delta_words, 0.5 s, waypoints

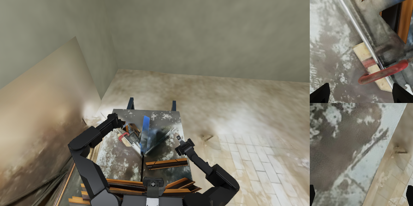R 251 1006 505, 2 81 59, 82 -35 45, 99. L -307 958 628, -1 100 3, 96 0 27, 69. Camera 1085, 1 71 70, 100 -2 0

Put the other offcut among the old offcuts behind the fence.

done
